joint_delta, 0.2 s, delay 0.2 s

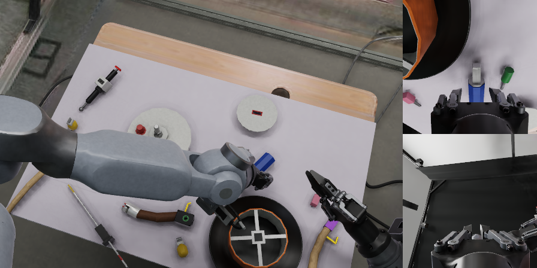R joints -29 43 -52 69 125 -25 -75, 453 -95 208, 40 85 35, 12 33 -94, 16. L joints -2 -60 74 -93 78 -20 41, 501 -2 27, 45 -24 -86, 46 89 -1, 52. Camera 156 30 983, 37 12 -92, 32 -95 0

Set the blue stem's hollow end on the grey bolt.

R500500500500500500500501 L506484504530506501489460
